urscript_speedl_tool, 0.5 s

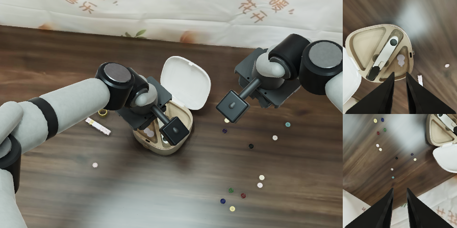R 167 913 455, 0 100 0, -69 0 73, 22. L -56 1041 468, 0 100 0, -72 0 -70, 19. Camera 1118, 0 91 42, 100 0 0

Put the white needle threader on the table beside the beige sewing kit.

speedl(in_tool([0.000, 0.000, 0.000, 0.00, 0.00, 0.00]), a=5) # right
rq_move(192) # right
speedl(in_tool([0.003, 0.002, 0.022, 0.00, 0.00, -0.01]), a=5) # left
rq_move(197) # left
